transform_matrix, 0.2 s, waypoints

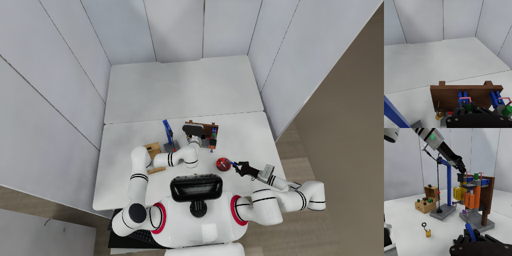R 280 -243 167, 58 77 -26, 80 -60 0, 12. L 453 -49 283, 73 -18 -66, -23 -97 0, 13. Camera -112 20 1326, 49 -3 -87, -10 -100 -2
right matrix: 0.155 0.801 0.578 0.280 0.206 -0.598 0.775 -0.243 0.966 -0.001 -0.258 0.167; gripper: 0.012
left matrix: 0.646 -0.235 0.727 0.453 -0.153 -0.972 -0.178 -0.049 0.748 0.003 -0.664 0.283; gripper: 0.013

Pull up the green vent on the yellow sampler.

right matrix: 0.155 0.802 0.578 0.280 0.206 -0.598 0.775 -0.243 0.966 -0.001 -0.257 0.167; gripper: 0.000
left matrix: 0.645 -0.235 0.727 0.453 -0.154 -0.972 -0.178 -0.049 0.748 0.003 -0.663 0.289; gripper: 0.027
